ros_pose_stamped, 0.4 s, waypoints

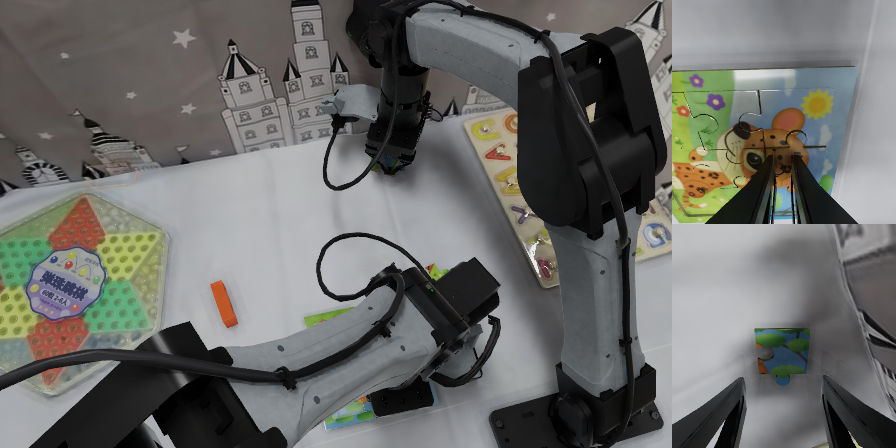R 411 -126 34, -1 -1 -100, 85 -52 0, 55. L 103 -19 21, -2 4 -100, -100 5 2, 14. Camera 7 67 684, 43 -11 -90, -25 -97 0
right_pose: {position: {x: 0.4113, y: -0.1264, z: 0.0345}, orientation: {x: 0.873, y: 0.487, z: -0.007, w: 0.002}}
right_gripper: {position: 0.0549}
left_pose: {position: {x: 0.1027, y: -0.0187, z: 0.0211}, orientation: {x: -0.688, y: 0.726, z: 0.019, w: 0.005}}
left_gripper: {position: 0.0143}

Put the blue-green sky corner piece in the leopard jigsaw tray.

right_pose: {position: {x: 0.4112, y: -0.1263, z: 0.0347}, orientation: {x: 0.873, y: 0.487, z: -0.006, w: 0.002}}
right_gripper: {position: 0.0556}
left_pose: {position: {x: 0.1046, y: -0.0226, z: 0.0313}, orientation: {x: -0.688, y: 0.726, z: 0.011, w: 0.003}}
left_gripper: {position: 0.0493}
